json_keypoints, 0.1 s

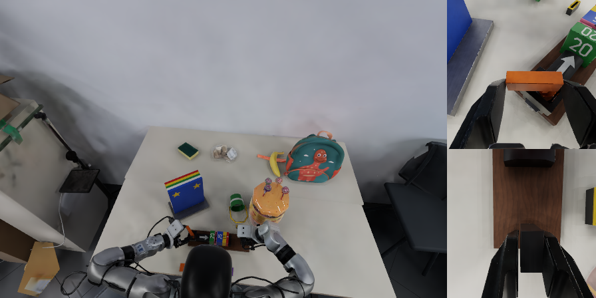R 254 -135 31, 0 42 -91, 100 -1 0, 14. L 261 116 60, 54 -65 -53, -76 -65 3, 48. Camera -78 -38 1030, 64 3 -77, 8 -100 3
{"right": {"points": [253.5, -185.6, 140.0, 237.0, -134.9, 31.2, 271.0, -135.1, 31.2]}, "left": {"points": [195.4, 194.1, 122.9, 235.2, 93.6, 60.8, 286.3, 137.8, 58.8]}}

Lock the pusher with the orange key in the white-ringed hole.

{"right": {"points": [253.5, -185.6, 140.0, 244.0, -134.9, 31.2, 264.0, -135.1, 31.2]}, "left": {"points": [177.1, 180.6, 122.9, 238.9, 93.7, 60.7, 273.7, 138.9, 58.5]}}
